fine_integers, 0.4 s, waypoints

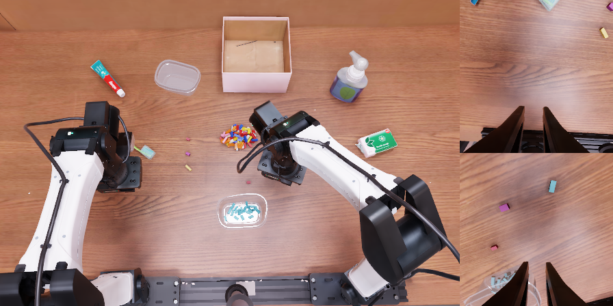R 259 -91 81, -4 -2 -100, -38 -92 4, 16. L 229 260 140, -1 -1 -100, 5 -100 1, 19. Camera 24 31 909, 34 0 -94, -2 -100 0
25944,-9062,8105,30531,-6060,-605,1598,22938,25979,14027,31323,709,-137,1896

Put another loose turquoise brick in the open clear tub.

31536,-13309,3877,30238,-8940,236,1618,22947,25979,14027,31323,703,-116,1950
